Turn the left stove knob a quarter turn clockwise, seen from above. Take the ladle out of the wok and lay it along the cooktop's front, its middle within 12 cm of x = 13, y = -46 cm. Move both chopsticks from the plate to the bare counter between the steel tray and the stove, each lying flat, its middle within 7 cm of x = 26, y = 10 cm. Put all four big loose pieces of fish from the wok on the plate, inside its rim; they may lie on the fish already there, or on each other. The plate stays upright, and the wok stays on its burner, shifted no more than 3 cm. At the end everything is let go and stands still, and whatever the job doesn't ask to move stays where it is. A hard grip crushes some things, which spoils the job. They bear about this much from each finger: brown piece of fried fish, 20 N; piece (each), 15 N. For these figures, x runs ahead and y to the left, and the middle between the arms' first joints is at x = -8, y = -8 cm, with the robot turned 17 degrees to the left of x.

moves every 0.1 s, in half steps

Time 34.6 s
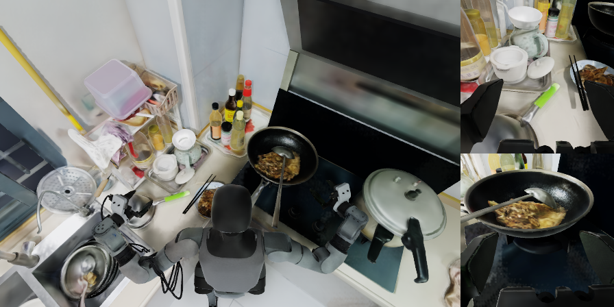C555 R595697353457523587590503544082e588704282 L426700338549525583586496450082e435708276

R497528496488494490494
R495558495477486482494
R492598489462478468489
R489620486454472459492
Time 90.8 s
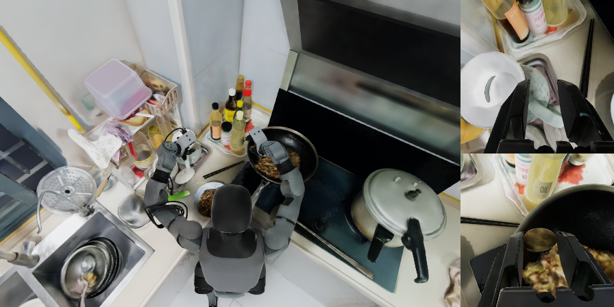C555 R530701399471573562583487555030e561674336 L469701396547567557558526422027e441687331

R374516420491428481500
R385536408484434478500
R401556399480440477500
R412564393478442479500
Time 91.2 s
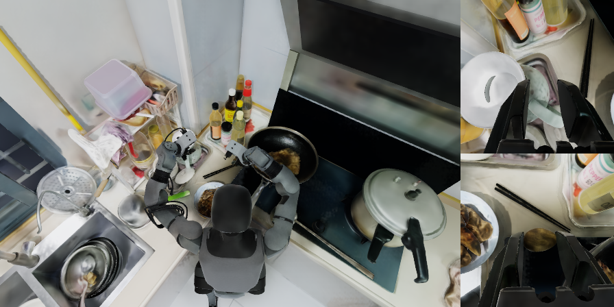C555 R509708383460582540552484584030e556673338 L469701396547567557558526422027e441687331

R422572390479442483500
R426578389480442487500
R436584402483446493500e483524509
R442584413486448498500e485530509
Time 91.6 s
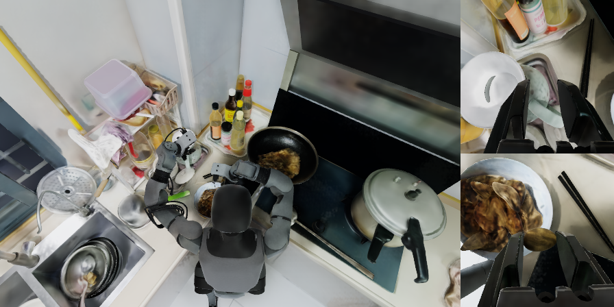C555 R497722363457589515518492598030e552678340 L469701396547567557558526422027e441687331

R460584436488462500500
R469580453490472502500
R482564481496486503500
R489552494499492504500
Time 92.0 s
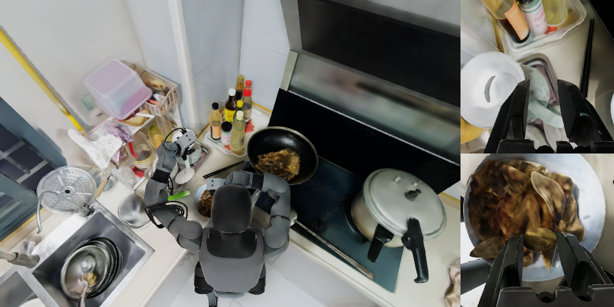C555 R492737354457590502502499600030e551684341 L469701396547567557558526422027e441687331

R492526503
R495508505
R495498505
R495496505
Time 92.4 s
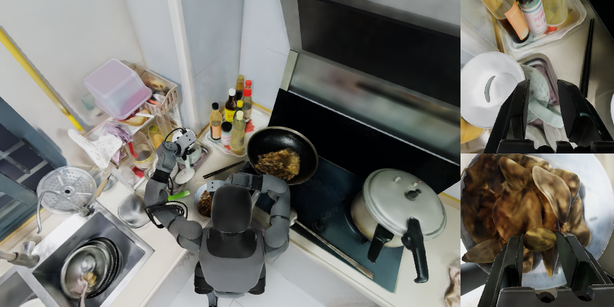C555 R492739354456590501501499600030e551686341 L469701396547567557558526422027e441687331

R495496505
R495496505
R494496503
R496496503
hold
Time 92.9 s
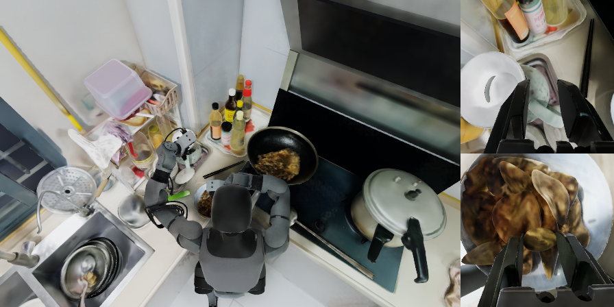C555 R492739354455589502501499600030e551686341 L469701396547567557558526422027e441687331

hold
hold
R500500500502500500514
R500500500502500500512
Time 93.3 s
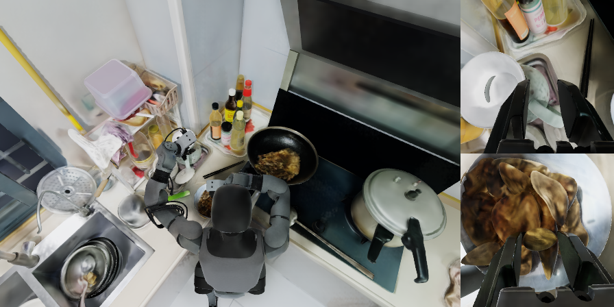C555 R491739354455589502501498600038e551686341 L469701396547567557558526422027e441687331

R500500500500500500507
hold
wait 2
R503478504500502498500
R505454505500504498500
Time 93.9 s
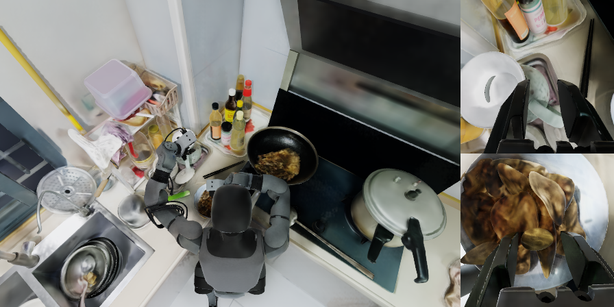C555 R492737355455589503502497600041e551684340 L469701396547567557558526422027e441687331

R515420518499516496500
R525402528499524496500
R545394547499538494500
R559394559497546494500
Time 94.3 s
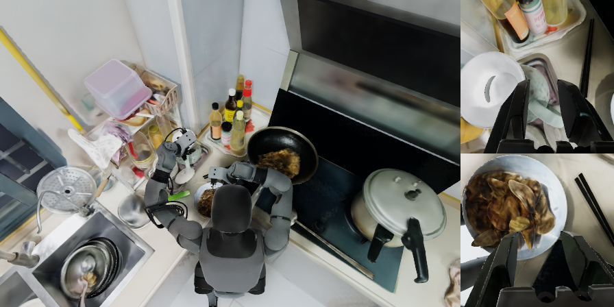C555 R497720362459591512517495598041e551674339 L469701396547567557558526422027e441687331

R575404570495552497500
R584414577496554499500
R602432586498552500500
R609442587501550504500
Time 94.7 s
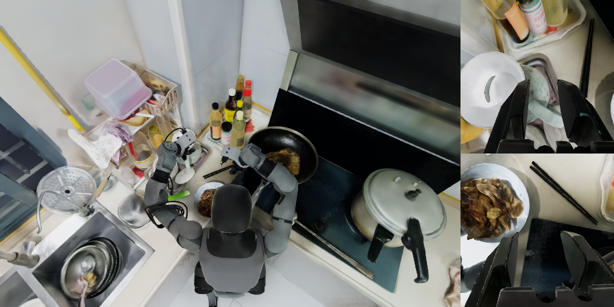C555 R511705375463591520545498589041e553664335 L469701396547567557558526422027e441687331

R623460586504544510500
R630474581506540511500
R637498574508538511500
R637518565508534509500
